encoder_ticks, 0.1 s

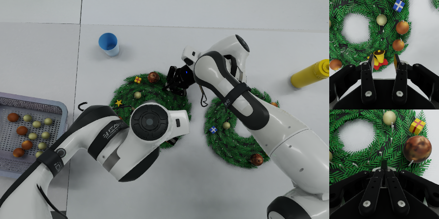R joints 5 50 19 -73 35 116 -108, 646 -7 31, -26 66 -70, 94 35 -1, 0. L joints -28 11 -17 -108 3 121 -7, 472 13 138, 1 -4 -100, -58 -81 2, 42. Camera 435 1 867, 15 -1 -99, 2 -100 1
2108,2616,2263,1222,2447,3368,816,0,1733,2176,1855,823,2085,3423,1971,42

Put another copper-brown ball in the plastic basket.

2110,2629,2262,1219,2448,3384,805,0,1667,2324,1858,966,2150,3399,1869,42
